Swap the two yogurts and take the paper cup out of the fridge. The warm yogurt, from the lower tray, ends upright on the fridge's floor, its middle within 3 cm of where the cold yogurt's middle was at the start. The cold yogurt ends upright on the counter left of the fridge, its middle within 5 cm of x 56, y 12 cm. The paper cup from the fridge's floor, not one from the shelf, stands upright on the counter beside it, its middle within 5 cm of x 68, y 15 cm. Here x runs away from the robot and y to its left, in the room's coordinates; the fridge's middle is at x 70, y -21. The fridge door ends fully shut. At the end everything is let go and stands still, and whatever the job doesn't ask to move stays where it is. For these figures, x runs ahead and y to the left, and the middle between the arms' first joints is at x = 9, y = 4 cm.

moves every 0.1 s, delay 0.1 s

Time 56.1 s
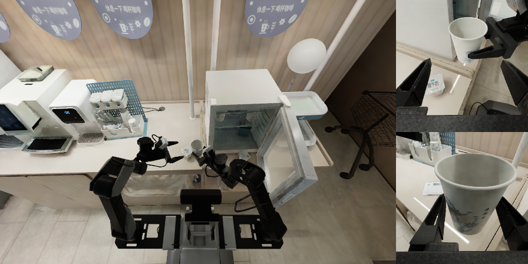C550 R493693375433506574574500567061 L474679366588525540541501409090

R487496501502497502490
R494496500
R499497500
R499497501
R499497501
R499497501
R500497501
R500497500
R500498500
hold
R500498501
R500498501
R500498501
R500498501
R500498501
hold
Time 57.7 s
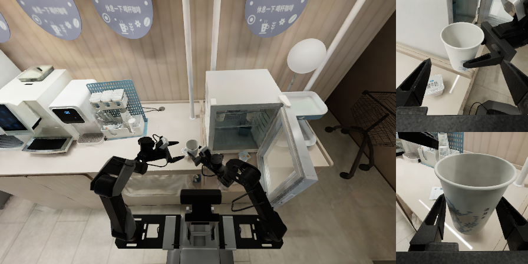C550 R488692375430503571571500570061 L475679367588526540541500409090

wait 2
L509503506
L517506511
L527509514
L531510515
L529508513
L525507510
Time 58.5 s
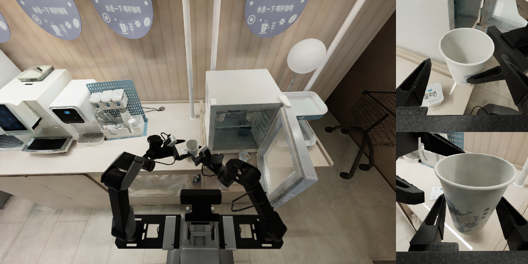C550 R488692375430503571571500570061 L484683372588526540542499409090

L516503506
L510501503
L504500502
L501499501
hold
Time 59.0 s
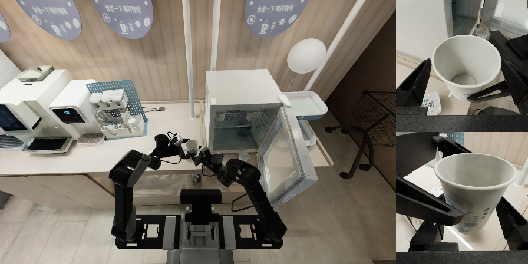C550 R488692375430503571571500570061 L490685375588526540541499409090

hold
L500498500501501500466
L500499500501501500466
L500499501501500500478
L500499500500500500488
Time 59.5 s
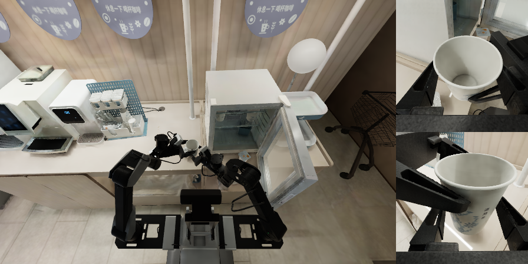C550 R488692375430503571571500570061 L490685375588526540542500409069

L500500499500500500489
L500499499500501500489
hold
hold
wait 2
R500500499500500500519
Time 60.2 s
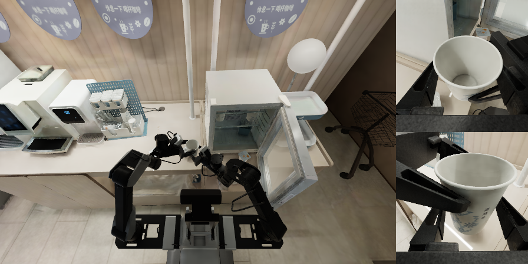C550 R488692376430503571571500570061 L490685375588526540542500409069

R500500500500500500519
R500500500500500500514
hold
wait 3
R504500496499500499500
R508500492
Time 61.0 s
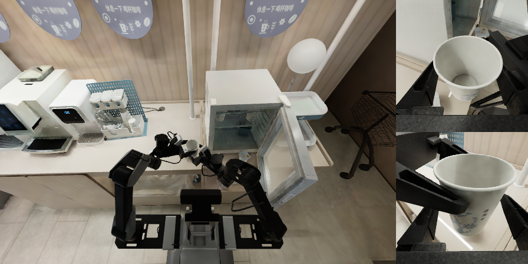C550 R488692375430503571571500570079 L490685375588526539541499409069

R518500484497501497500
R525502478495503496500
R537506478493509495500 L498501505501499500490
R545513481491514495500 L496501510
R552521487489521495500 L490502525500496499490
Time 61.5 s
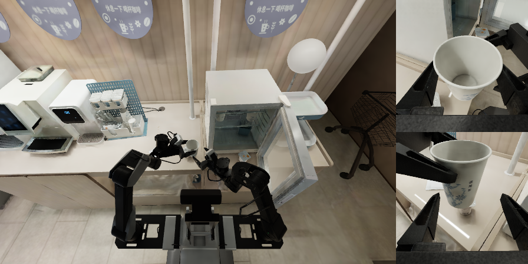C550 R500693369437511577577501563079 L491684375588526539541500409069

R556526492488526494500 L483504538499494500490
R558529496488529494500 L475507552499492500490
R558529497489530495500 L471508561499491500490
R558529498490530496500 L470517562500491500490
R559531499491530496500 L472526558500492500490
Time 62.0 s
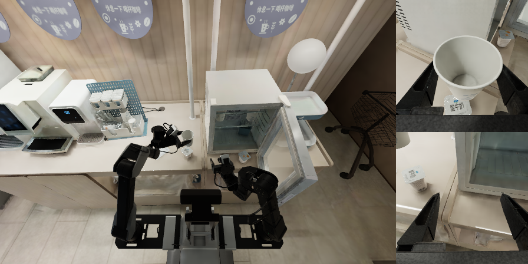C550 R528705367481531593598503518079 L481686397583525549551500414069

R561533502493530497500 L478541550499494500490
R563536504494531498500 L482552545499495500490
R558535504495528498500 L486559538499496500490
R552530503496524498500 L488561534499496500490
R535521503498517499500 L491555527
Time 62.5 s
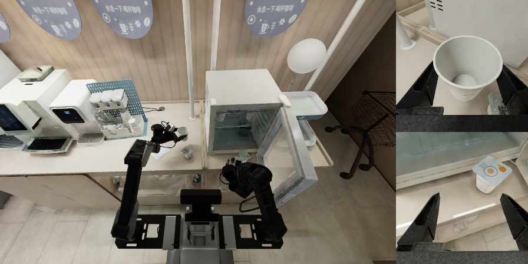C550 R557720368529539587595501468079 L472706419579525556558500419069

R524514502499511500500 L493549521
R511506501500505500500 L496536513
R505502501 L498526507
L499515503
L499507502
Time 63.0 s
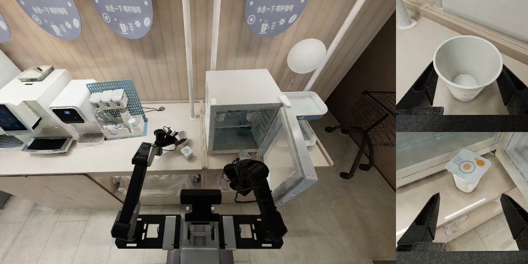C550 R565725369540540582590499456079 L470725426578526558560499420069

L499504501
L499504500
L499504500
L499504500
L499504500
L499504500
L499504500
L499504499
L499503499
L499502500
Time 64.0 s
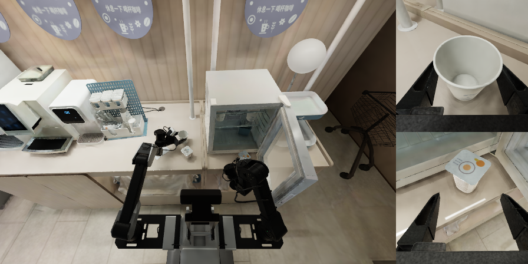C550 R565725369540540582590500456079 L470725426578525558559501420069

L499502500
L499502500
L499502500
L499502500
L499502500
L499502500
L499502500
L499502499
L500502499
R504508509498500501500 L500502499499499500523
R508515518497500502500 L499502499499499500523
R514522527496500501500 L495498496500500500516
R517524531497500501500 L491492494
R516520529 L480484487
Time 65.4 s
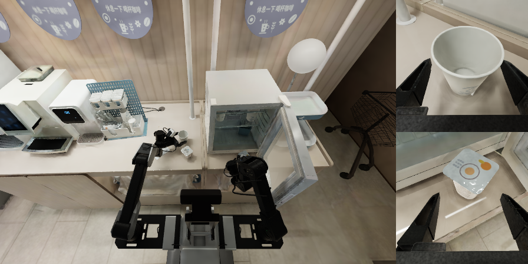C550 R568730377539544581590500456079 L469728425577527558560499420090

R514516524 L473476482
R508509516 L464468474502497500500
R505505510 L460465468502495500500
R501502505 L459459460502492500500
R500501502 L458456456501490500500
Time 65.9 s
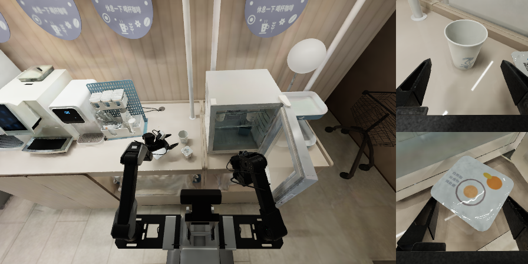C550 R573736385540545580589500455079 L453719413574527561564499423090

L462457455501490500500
L466460459502490500500
L477471470502492500500
L485479479501495500500
L493488490
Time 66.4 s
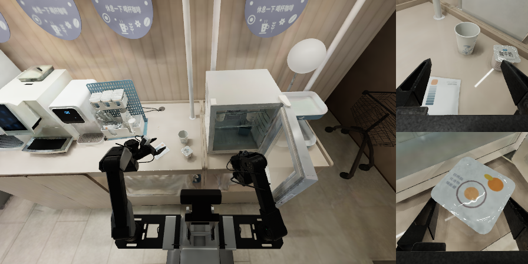C550 R573736386540545580590500455079 L437704395564526572575500433090

L498492496
L501495499
L501495500
L501495500
L501495500
L501495500
L501495500
L501494500
L501495500
L501497500
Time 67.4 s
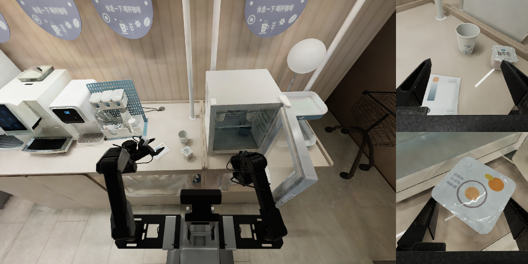C550 R573736386540545580590500456079 L436702394564526573575500434090

L501498500
L501498500
L501498500
hold
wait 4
R500500500500500500460
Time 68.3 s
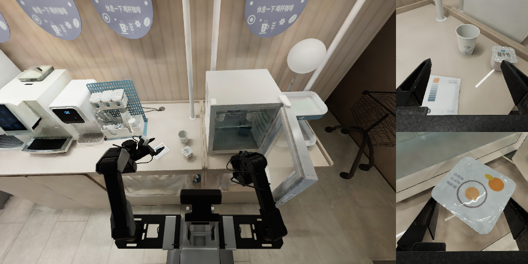C550 R573736386540545580590500456079 L436701394564526573575500434090

R500500500500500500460
R500500500500500500468
R500500500500500500478
R500500500500500500478
R500500500500500500478
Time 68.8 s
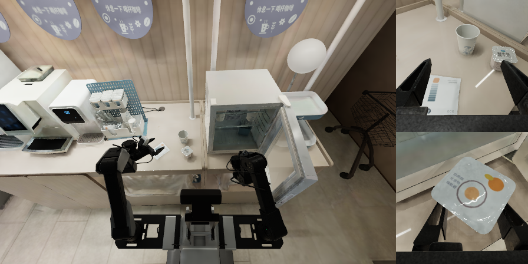C550 R573736386540545580590500456056 L436701394564526573575500434090

R500499500
R500498500
R500489500
R499481500
R498466502
R497456504
R491455511503497501490
R485461516502494501490
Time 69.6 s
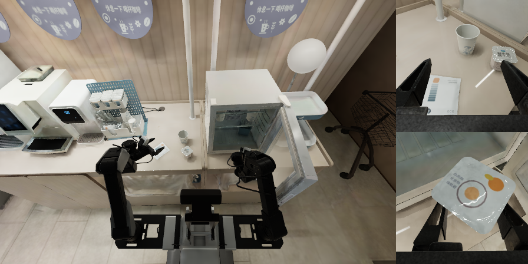C550 R573726386539546579590498456056 L436701394564526573575500434090

R474475526501490501490
R467484533502487501490
R462491539502485501490
R462497539501485500490
R463498539501486501490
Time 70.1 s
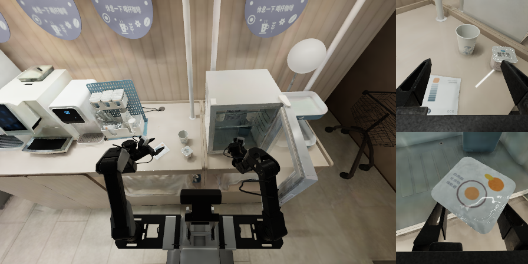C550 R560717399522546586597499475056 L436701394564526573575500434090

R465498538502486501490
R473501533502489501490
R480504528502493501490
R489508518501496500490
R495510511
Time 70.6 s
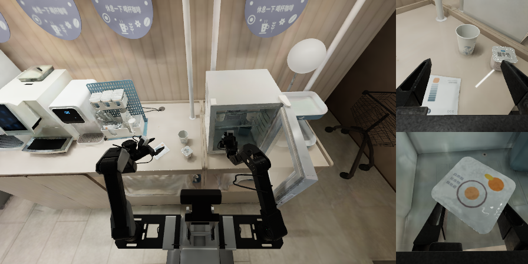C550 R546721414505546589600500495056 L436701394564526573575500434090

R498506506
R499502504
R500500502
hold
hold
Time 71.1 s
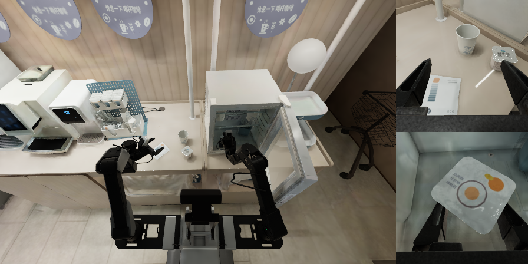C550 R545723416504545589600500496056 L436701394564526573575500434090

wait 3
R501499501500500500536
R501499501500500500536
R500500500500500500528
R500500499500500500508
hold
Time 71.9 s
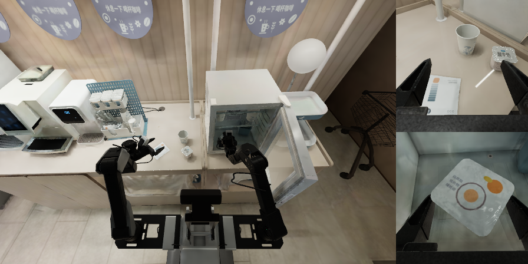C550 R545722416504545589600500496090 L436701394564526573575500434090

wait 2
R499499495
R499496491
R498488480
R497480473
R495467464501496501500
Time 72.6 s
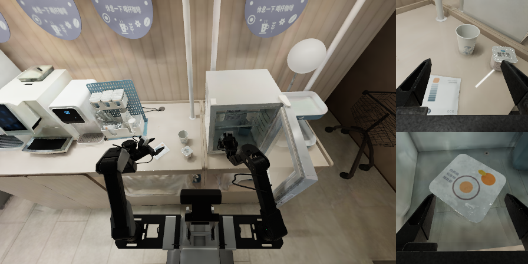C550 R546720412505545589600499495090 L436701394564526573575500434090

R496459460501493501500
R498449456501490501500
R498445454501487501500
R501447449502486501500
R503450445502486502500
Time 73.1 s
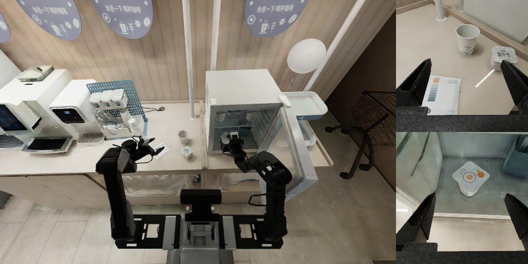C550 R544698393489543590599501511090 L436701394564526573575500434090

R505459440502486501500
R506462437503486501500
R506463444503488501500
R506460454504490501500
R505450469504494501500
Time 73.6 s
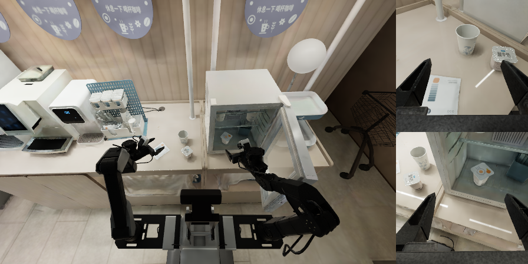C550 R545677365467538587594502535090 L436701394564526573575500434090

R505440479504497501500
R506429481506499502500
R509427478505499502500
R513429470505500502500
R515432465505500502500
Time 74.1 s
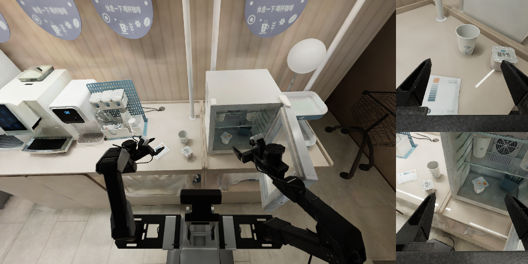C550 R549649354463533587592501539090 L436701394564526573575500434090

R524440464504503502500
R532445467504507502500
R546456475502514502500
R555463482502519502500
R565475486500526501500
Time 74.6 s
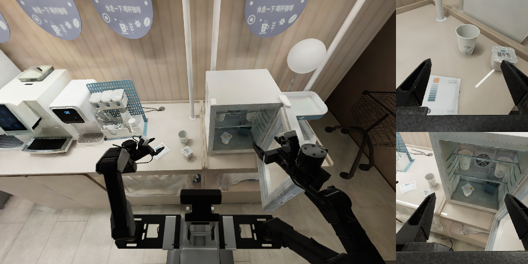C550 R564624339473528592596502527090 L436701394564526573575500434090

R570484486499529500500
R572493481498532500500
R572498476498533500500
R567503467497534500500
R563503459497535500500
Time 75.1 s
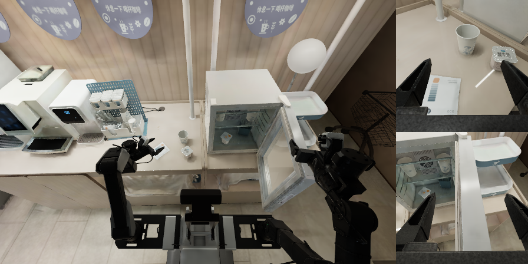C550 R598619331521530593597502477090 L436701394564526573575500434090

R550503458497531500500
R540502460498528500500
R525502470498519500500
R514502478498513500500
R506501489499506501500
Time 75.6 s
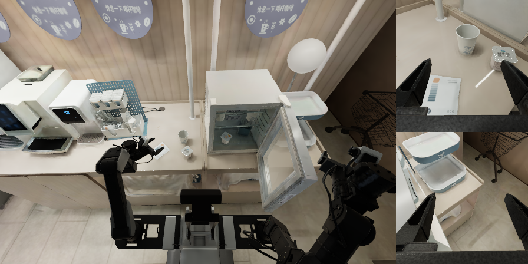C550 R618620315559533574578500438090 L436701394564526573575500434090

R501501496
hold
hold
hold
R499514501495500505500
R499528502490500510500
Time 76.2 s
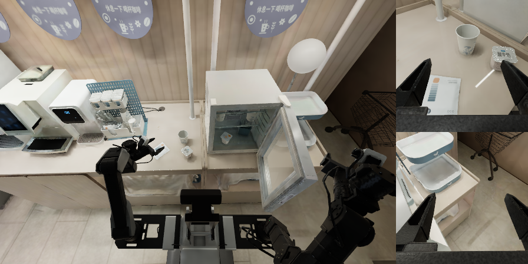C550 R619621313561535571576500435090 L436701394564526573575500434090

R490534508487494511500
R483534513486489511500
R468523518490481507500
R458515522494475503500
R447513525497468501500
